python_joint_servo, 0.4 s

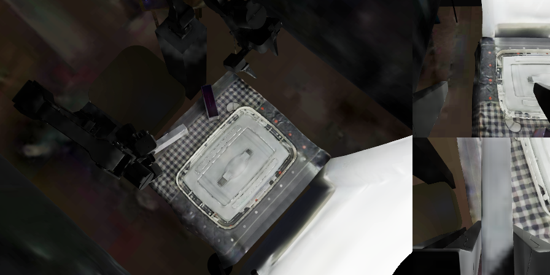R joints 5 78 57 -61 -25 -68, 242 -161 124, 10 42 -90, 96 -26 -2, 16. L joints -1 70 74 -44 1 1, 354 241 294, 77 -3 -64, -4 -100 0, 86. Camera 447 -122 1249, -8 10 -99, 76 66 0
right.servo_j([0.079, 1.364, 0.994, -1.058, -0.429, -1.192])
right.gripper.move(0.016)
left.servo_j([-0.022, 1.219, 1.299, -0.769, 0.014, 0.011])
left.gripper.move(0.086)

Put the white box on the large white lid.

right.servo_j([0.111, 1.433, 1.087, -0.969, -0.375, -0.907])
right.gripper.move(0.002)
